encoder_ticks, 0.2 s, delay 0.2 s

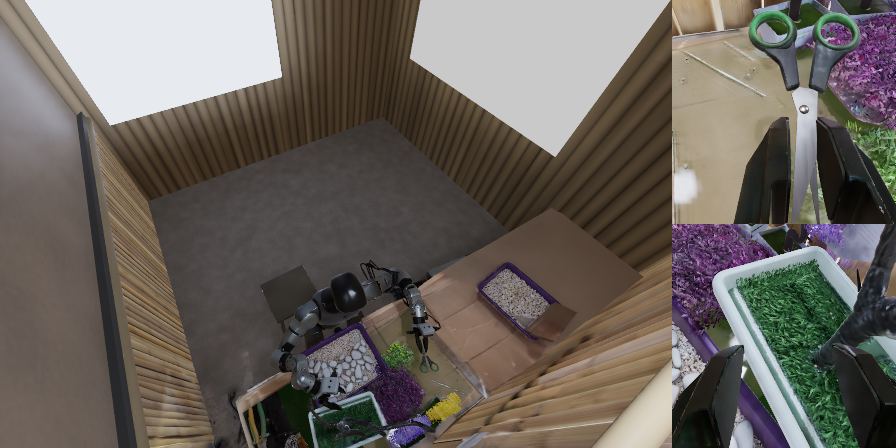R joints -50 -56 -11 -31 26 73 60, 317 -125 180, 57 64 -52, 81 -56 20, 48. L joints 16 61 48 -33 -77 50 -7, 269 258 105, 86 -25 -44, -24 -97 8, 14. Camera 456 -201 1433, -55 22 -80, 38 93 0
1477,1416,1925,1698,2341,2884,2735,48,2235,2740,2599,1677,1171,2616,1967,14

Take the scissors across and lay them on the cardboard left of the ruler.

1622,1402,1790,1676,2336,2869,2748,48,2295,2695,2670,1715,1193,2632,1946,0
